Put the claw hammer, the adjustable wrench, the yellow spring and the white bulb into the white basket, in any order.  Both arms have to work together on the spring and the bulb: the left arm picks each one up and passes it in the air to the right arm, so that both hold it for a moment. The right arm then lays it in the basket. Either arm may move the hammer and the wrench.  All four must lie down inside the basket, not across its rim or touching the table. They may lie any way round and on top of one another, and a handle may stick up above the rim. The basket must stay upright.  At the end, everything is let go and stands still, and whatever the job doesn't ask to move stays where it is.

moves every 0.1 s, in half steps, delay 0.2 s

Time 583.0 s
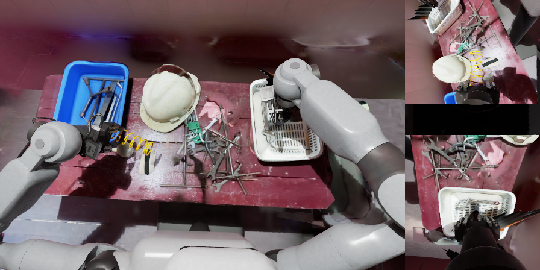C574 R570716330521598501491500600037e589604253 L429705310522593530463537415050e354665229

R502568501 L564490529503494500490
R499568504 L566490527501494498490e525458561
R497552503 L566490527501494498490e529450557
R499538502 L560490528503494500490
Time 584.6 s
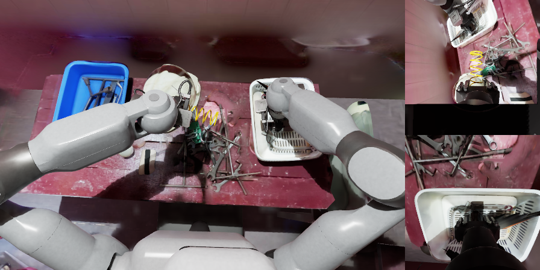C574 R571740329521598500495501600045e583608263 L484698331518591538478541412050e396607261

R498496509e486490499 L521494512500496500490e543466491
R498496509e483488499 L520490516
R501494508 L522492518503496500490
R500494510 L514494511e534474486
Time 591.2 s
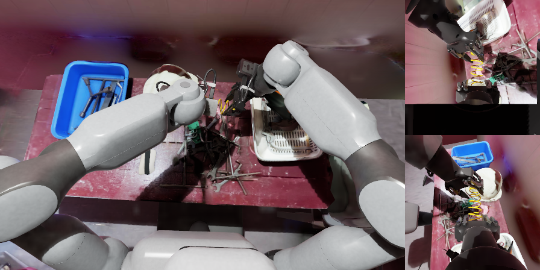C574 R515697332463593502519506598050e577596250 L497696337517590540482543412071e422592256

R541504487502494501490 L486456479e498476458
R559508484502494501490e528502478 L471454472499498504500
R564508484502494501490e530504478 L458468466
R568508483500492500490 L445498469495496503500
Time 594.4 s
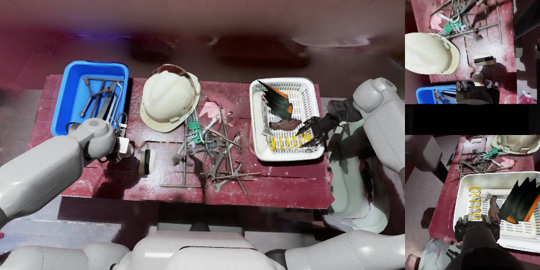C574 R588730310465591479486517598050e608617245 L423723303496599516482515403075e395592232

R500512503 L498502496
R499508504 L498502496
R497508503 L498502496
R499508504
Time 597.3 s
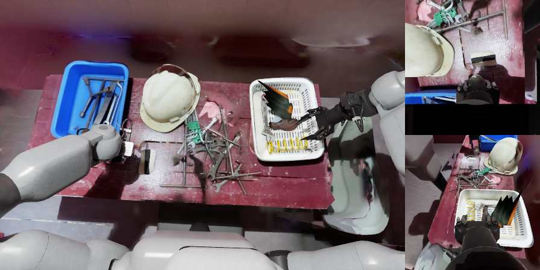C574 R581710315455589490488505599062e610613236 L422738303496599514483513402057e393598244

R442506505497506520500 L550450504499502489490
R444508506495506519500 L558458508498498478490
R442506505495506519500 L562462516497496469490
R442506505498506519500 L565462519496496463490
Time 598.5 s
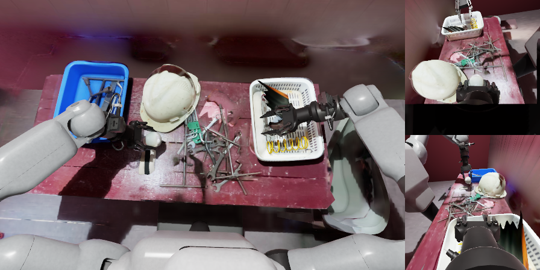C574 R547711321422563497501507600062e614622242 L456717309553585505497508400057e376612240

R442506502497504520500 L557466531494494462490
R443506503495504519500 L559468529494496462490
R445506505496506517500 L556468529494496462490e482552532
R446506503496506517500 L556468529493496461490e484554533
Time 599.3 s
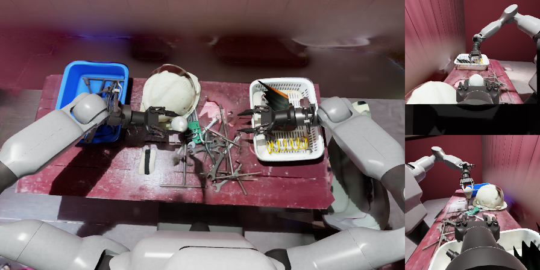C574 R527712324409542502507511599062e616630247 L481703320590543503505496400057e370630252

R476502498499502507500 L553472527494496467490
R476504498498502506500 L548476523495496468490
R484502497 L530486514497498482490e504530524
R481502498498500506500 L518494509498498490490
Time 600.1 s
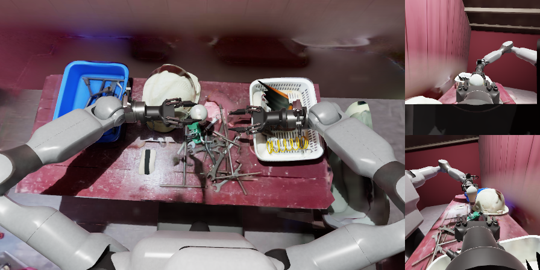C574 R520712325406533504509513599062e615633250 L496693327600507506507486401057e373642264

R491500498500500503500 L511494506499500494490
R490500500 L511490509501498493490
R488502498497502503500 L513494506499500494490
R488502498 L512494504499500494490
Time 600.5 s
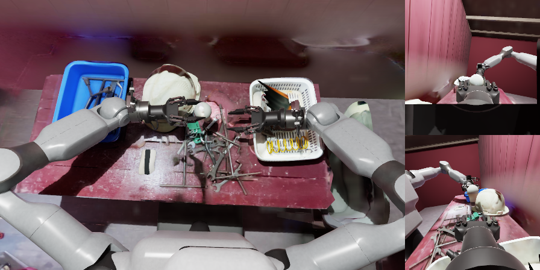C574 R519712326406533505509512599062e615634251 L499692329600500506506484401057e374644267

R488502496499500504500 L511494506499500494490
R488500498 L509496505499500494490
R488502498497500503500 L511492506501500493490
R488500498 L511494506499498494490
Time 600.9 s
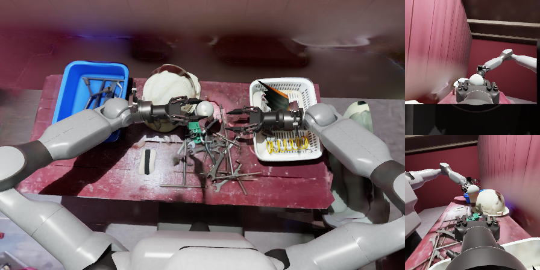C574 R517712326405531506510513599062e615634251 L501691329600496507506483402057e375646268

R488502498499500504500 L510494503501498496490e499518504
R488502498e503512503 L510492503499500494490e497522503
R493504497 L506496502
R497502497 L502498504
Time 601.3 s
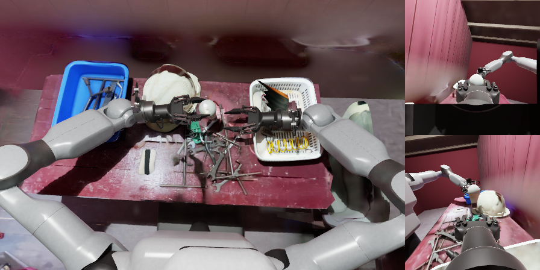C574 R516712326404529506510513599062e615635252 L503690330599493507506483402057e376648269

R498502496
R498502496
hold
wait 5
R486494502500500500488
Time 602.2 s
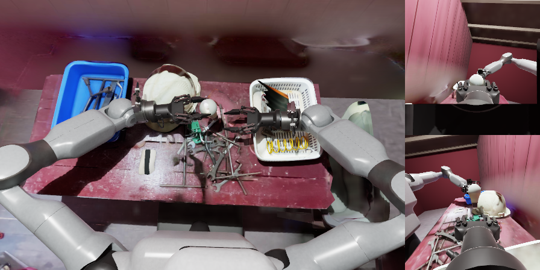C574 R515712326404528506510514599062e615636252 L503690330599491507506482402057e375649270

R472488506498500499488
R468482505499500502491
R472482506
R473482504
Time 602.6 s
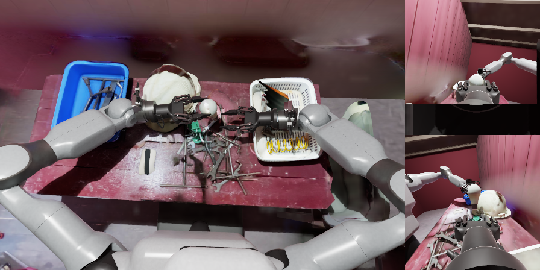C574 R512711327404528506511515598052e615635253 L503690330599491507506482402057e375649270

R471480505
R464474507
R457470509
R471478505501498498460
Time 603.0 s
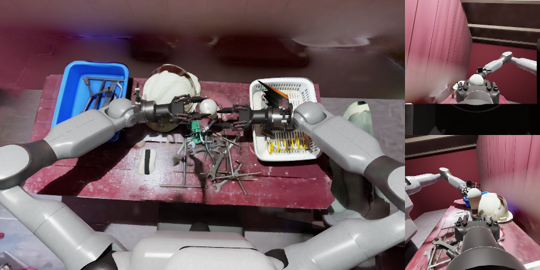C574 R507708328404528506511515598051e613634255 L503690330599491507506482402057e375649270

R487490500501498498460
R499496502500500500460
R500496500500500500467
R500496500500500500467
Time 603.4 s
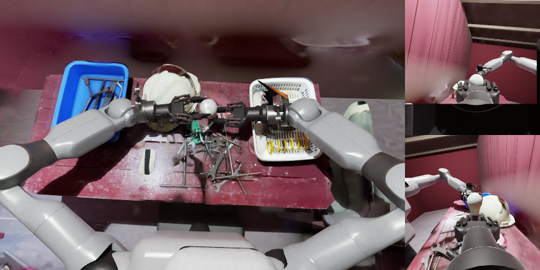C574 R502705328404528506510515598034e611632256 L503690330599491507506482402057e375649270

R500496500500500500467
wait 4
L500502500500500500532
L500502500500500500532
L500502500500500500528
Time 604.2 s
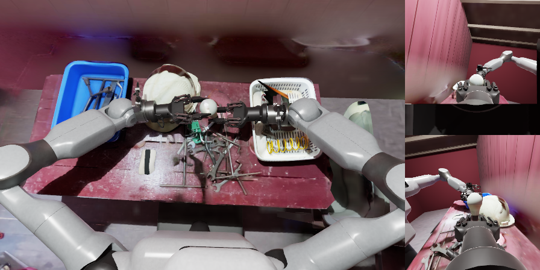C574 R502705328404529506510515598034e611631256 L503689330599491507506482402059e376649270

L500500500502500501511
hold
hold
hold
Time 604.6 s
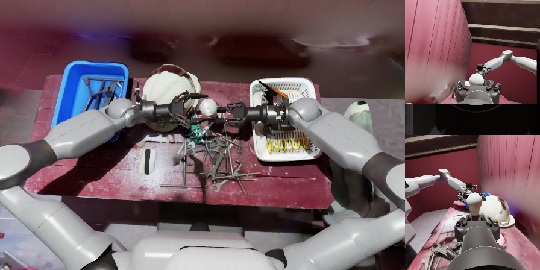C574 R502705328404528506510515598034e611631256 L503690330599492507506482402088e376650270

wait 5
R527500498501500496490
R554498497500498490490
R573494502501498483490
R576492505502498478490
R573490502503498471490
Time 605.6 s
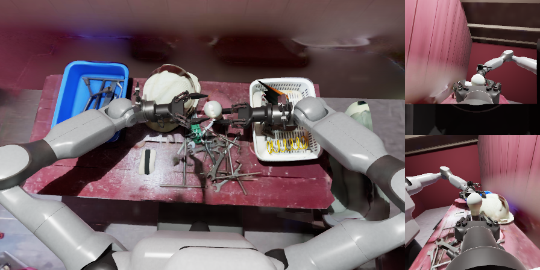C574 R508705327406534504509515599034e612630253 L503690330599492507506483402088e376649270

R571490501502496466490
R567486503502494463490
R566486504503494461490
R564488503504494460490
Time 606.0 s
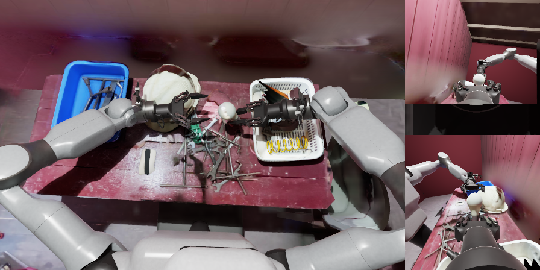C574 R523705326415553500508513599034e611622247 L503690330599492507506483402088e376649270

R564488500503494461490
R564488500501492460490e468456489
R566490501501492460490
R562488503503494461490
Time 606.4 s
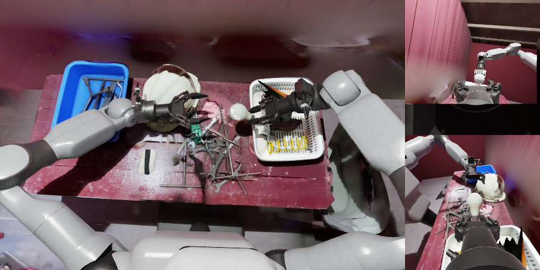C574 R536704325434575497506510599034e605612244 L503690330599492507506483402088e376649270

R564490500503494461490
R564490497501494460490
R565490499501494460490
R565488499501494460490
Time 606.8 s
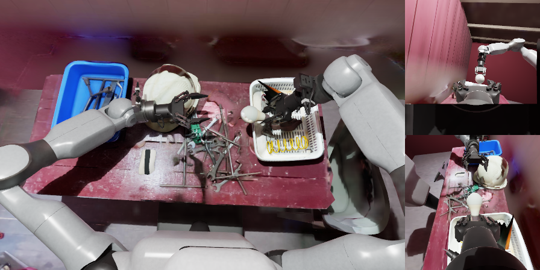C574 R549703324457590494503508600034e597604243 L503690330599492507506483402088e376649270

R565490499500494462490
R564490497500494462490
R567490497501494460490e429462499
R561502495500494462490e429466502
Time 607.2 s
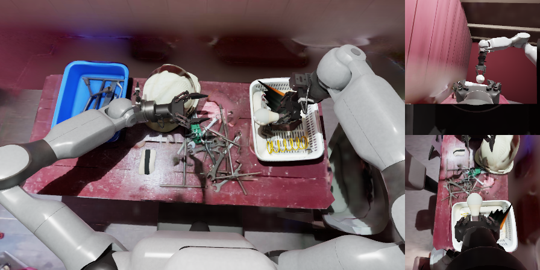C574 R562702324484598493500507600034e587597243 L503690330599492507506483402088e376649270

R559514494500494462490
R539540493498496473490
R521562493498498483490
R509576492496498492490
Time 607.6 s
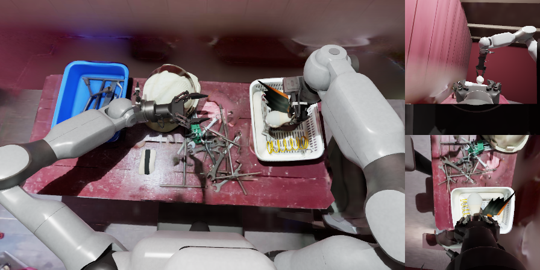C574 R574703324510599495497506600034e576592244 L503690330599492507506483402088e376649270

R505576491497498495490
R503574493
R502572491498502496490e519526533
R503556493e523524526
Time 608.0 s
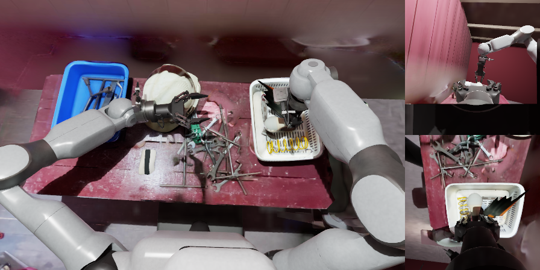C574 R576716324516599495495506600034e574594249 L503690330599492507506483402088e376649270

R496544492
R501534496
R501532496
R501520496497500500515
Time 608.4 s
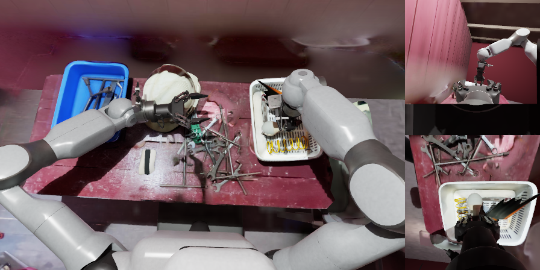C574 R576726323518598495496506600034e576597254 L503690330599492507506483402088e376649270

R501510496497500500515
R501504498500500500513
R502502501500500500505
R501468498
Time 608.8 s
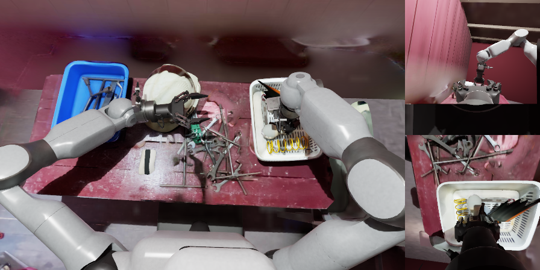C574 R576730323518598494496507600045e577598255 L503690330599492507506483402088e376649270

R503436497
R503400505
R502382504
R502392507e499474450
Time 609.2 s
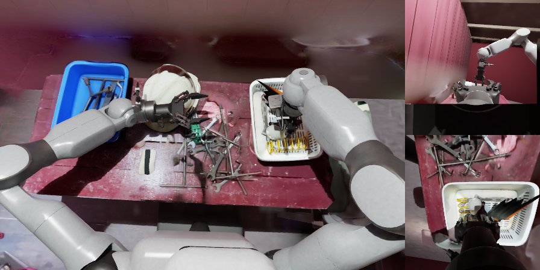C574 R576722321517598492496509600047e576596252 L503690330599492507506483402088e376649270

R501412506e497480462
R500454503
R501482506
hold
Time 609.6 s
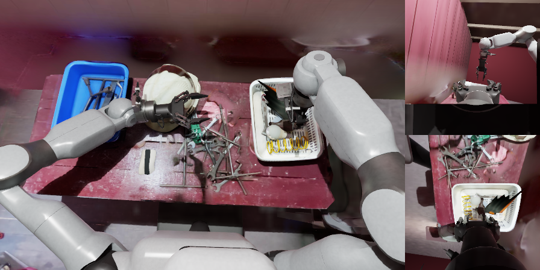C574 R576703322518598493496508600047e575591244 L503690330599492507506483402088e376649270

hold
hold
hold
hold
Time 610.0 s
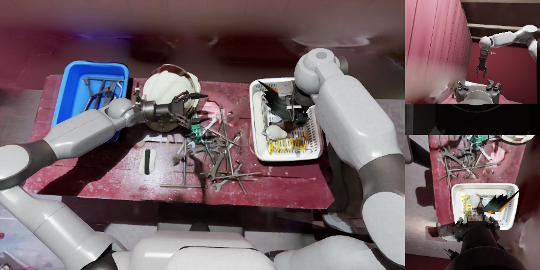C574 R576702322518598494496507600047e575591243 L503690330599492507506483402088e376649270

hold
hold
hold
hold
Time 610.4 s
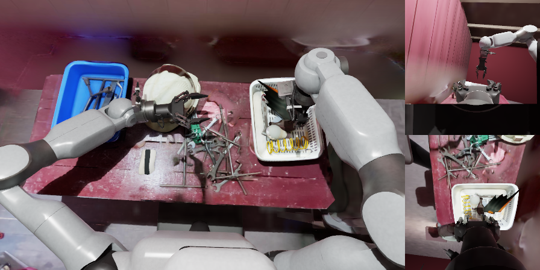C574 R576702322518598494496507600047e575591243 L503690330599492507506483402088e376649270

hold
hold
hold
hold
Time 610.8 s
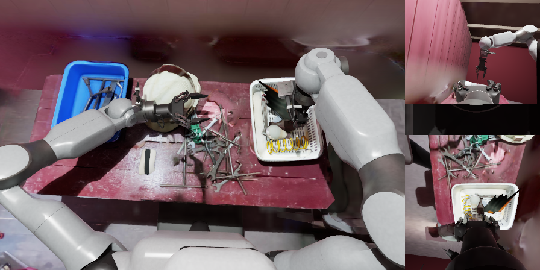C574 R576702322518598494496507600047e575591243 L503690330599492507506483402088e376649270

done
